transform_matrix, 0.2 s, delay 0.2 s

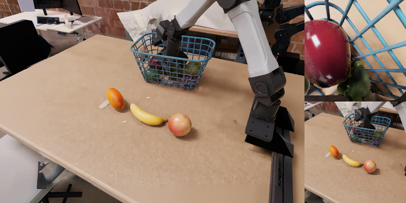R 392 -209 31, 24 -36 -90, -47 -86 21, 74. Camera 68 552 515, 40 -66 -63, -86 -50 -2
matrix: 0.850 -0.470 0.238 0.392 -0.373 -0.856 -0.357 -0.209 0.372 0.215 -0.903 0.031; gripper: 0.074

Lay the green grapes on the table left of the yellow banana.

matrix: 0.848 -0.470 0.246 0.395 -0.372 -0.857 -0.356 -0.209 0.378 0.210 -0.902 0.033
